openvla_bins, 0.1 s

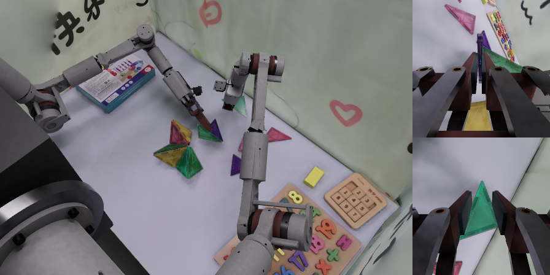R 71 -116 1060, -4 15 99, 25 -95 16, 27. L 4 -33 1022, 58 81 -6, -16 5 -99, 5. Camera 892, -1 -54 -84

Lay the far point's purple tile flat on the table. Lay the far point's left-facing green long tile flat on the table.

130 131 134 127 130 129 24 128 128 128 128 128 128 0
